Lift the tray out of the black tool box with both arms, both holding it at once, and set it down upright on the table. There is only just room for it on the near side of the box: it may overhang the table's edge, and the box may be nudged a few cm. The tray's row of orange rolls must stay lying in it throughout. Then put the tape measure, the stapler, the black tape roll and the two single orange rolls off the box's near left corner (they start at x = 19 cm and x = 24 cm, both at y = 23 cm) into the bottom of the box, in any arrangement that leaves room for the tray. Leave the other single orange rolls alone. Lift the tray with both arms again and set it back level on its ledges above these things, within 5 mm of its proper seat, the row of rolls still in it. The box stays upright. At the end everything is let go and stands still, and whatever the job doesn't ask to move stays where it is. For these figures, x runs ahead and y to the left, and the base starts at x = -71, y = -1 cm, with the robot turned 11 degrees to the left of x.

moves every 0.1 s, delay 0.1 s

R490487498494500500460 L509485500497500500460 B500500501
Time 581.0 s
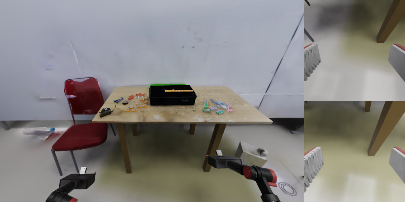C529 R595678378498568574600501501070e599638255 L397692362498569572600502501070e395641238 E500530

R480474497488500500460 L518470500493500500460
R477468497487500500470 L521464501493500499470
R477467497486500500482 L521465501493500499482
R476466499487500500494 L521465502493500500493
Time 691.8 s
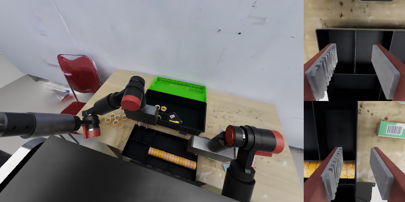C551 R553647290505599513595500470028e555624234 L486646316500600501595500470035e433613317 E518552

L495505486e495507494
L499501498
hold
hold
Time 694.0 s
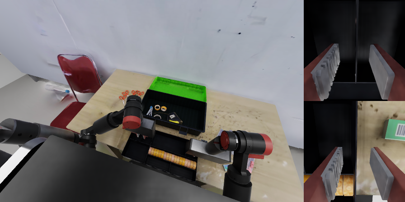C551 R553656291505599513595500470028e558627228 L485658315500600501595500470030e431626301 E518552

R500503500 L500504500
R500503500 L501504500e504504490
R500503500 L500504500e505505488
R500504500 L500504499
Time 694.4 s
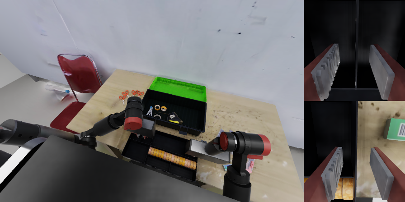C551 R553657291505599513595500470028e558627227 L485660315500600501595500470030e431627299 E518552

R500504500 L500504499
R500503499 L500504500
hold
Le504501495
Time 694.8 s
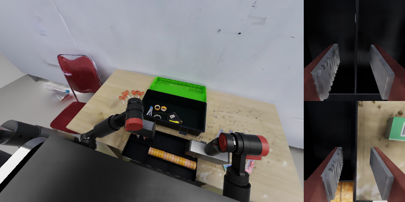C551 R553658290505599513595500470028e558628226 L485661315500600501595500470030e431627298 E518552

Le504501495
hold
hold
hold
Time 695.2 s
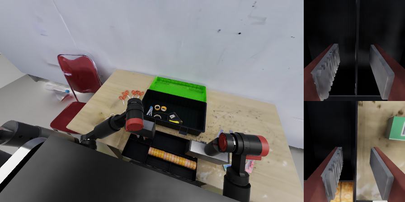C551 R553658290505599513595500470028e558628226 L485661315501600501595500470030e432628297 E518552

R500500500500500500472 L501500499499500500469
R500500500500500500472 L501499499499500500470
R500500500500501500482 L501499500500500500480
R500499500500500500494 L501500500500500500492
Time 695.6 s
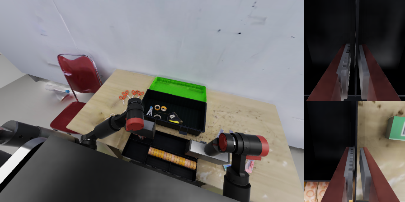C551 R553658291504599514595500470002e558628227 L485661315500600500595500470002e432628297 E518552

hold
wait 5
R500492500 L500492500
R500484500 L500484500
R500474501 L500474500
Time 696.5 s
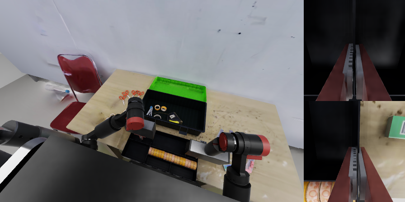C551 R553655290504599513595500470002e557626229 L485658314500600500595500469002e435626297 E518552

R500466501 L500466500
R500463501 L500463500
R500463501 L500463500
R500471501 L501471500
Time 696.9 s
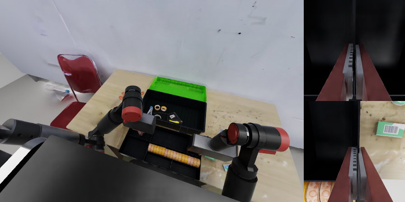C551 R553639290504599513595500470002e556622239 L485641314500600500595500470002e443622300 E518552

R501479502 L501479501
R500489501 L500490500
R500497501 L500497500
hold
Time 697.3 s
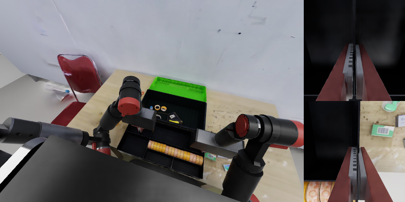C551 R553635291504599513595500470002e556619245 L485637314500600500595500470002e447619301 E518552

hold
R502499505 L501499506
R504498511 L503499511
R504498513 L505498513
R504498512 L504498512
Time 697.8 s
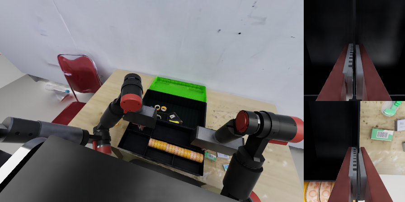C551 R554634294504599513595500470002e556618246 L487637318500600499595500470002e447617304 E518552

R504499512 L504499511e494492516
R504500512e498495504 L505499512e492491519
R504499513e497495505 L504499513
R504499513 L504499514
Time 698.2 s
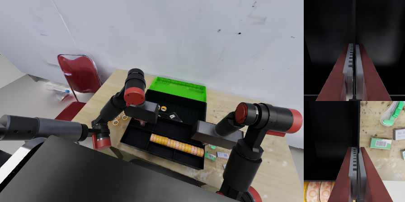C551 R556634299504599513595500470002e557616249 L488637323500600499595500470002e445614309 E518552

R504500513 L505499514
R504500513 L505499513
R504499513 L505499513e494490515
R504499510 L504500510e493491514
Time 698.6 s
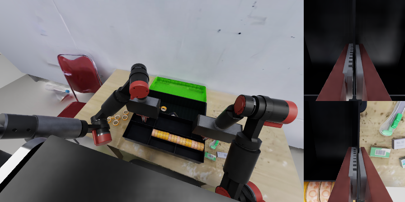C551 R558634305505599513595500470002e557615252 L490637329500600499595500470002e445612313 E518552

R504500510 L503500510
R504500512 L504499512
R504499513 L504499514
R504499513 L505500514
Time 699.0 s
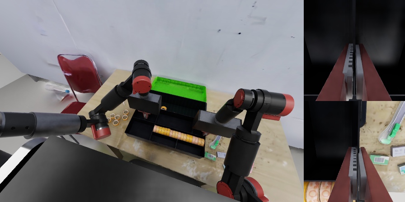C551 R560634310505599513595500470002e559613255 L492637334500600499595500470002e443608317 E518552

R504500513 L505500513
R504500513 L504499513
R504500513 L505499513e498490510
R503500510e509498507 L504499510e498492509
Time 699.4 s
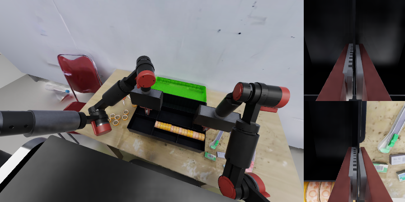C551 R561634316504599513595500470002e561611259 L494637340500600499595500470002e443605320 E518552

R504499510e510498508 L503499510
R505499512 L504500512
R504500513 L505500513
R504500513 L505499513
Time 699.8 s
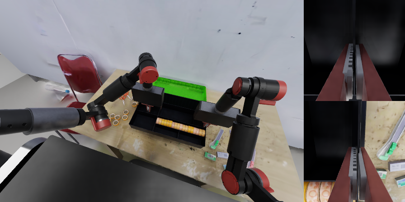C551 R563634321505599513595500470002e563609262 L495637345500600499595500470002e443602323 E518552

R504500513 L505499514
R504500513 L505500513
R505499512 L505500513
R503499509 L503499510
